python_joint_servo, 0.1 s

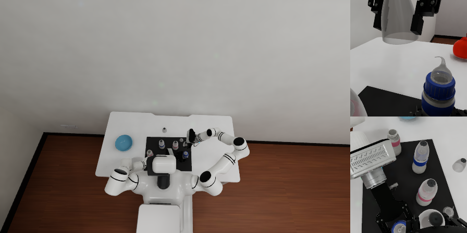R joints 60 55 15 89 -49 37 -67, 328 -141 183, 4 48 -88, 99 -10 -1, 43. L joints -29 -125 158 46 -17 19 -13, 273 -144 45, 32 -82 -47, -93 -37 0, 48. Camera -120 -47 1480, 47 0 -88, 1 -100 1
right.servo_j([1.042, 0.952, 0.264, 1.559, -0.859, 0.645, -1.178])
right.gripper.move(0.043)
left.servo_j([-0.514, -2.189, 2.765, 0.795, -0.293, 0.326, -0.232])
left.gripper.move(0.048)

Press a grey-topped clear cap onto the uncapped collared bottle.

right.servo_j([0.888, 0.947, 0.352, 1.580, -0.829, 0.735, -1.486])
right.gripper.move(0.000)
left.servo_j([-0.513, -2.187, 2.766, 0.794, -0.294, 0.325, -0.232])
left.gripper.move(0.004)
